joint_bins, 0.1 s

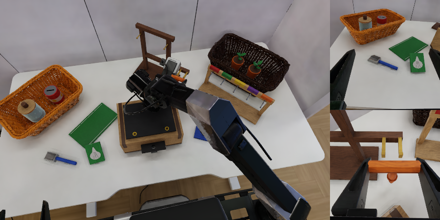R joints 41 149 -126 47 -60 66, 479 -118 145, 70 -55 -45, -62 -78 1, 60. L joints 0 2 -2 3 2 -4, 120 337 207, 100 3 -4, 3 -100 7, 98. Camera 45 7 757, 46 -9 -89, -18 -98 0

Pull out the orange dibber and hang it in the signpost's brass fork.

127 130 125 129 129 129 48 128 128 128 128 128 128 255
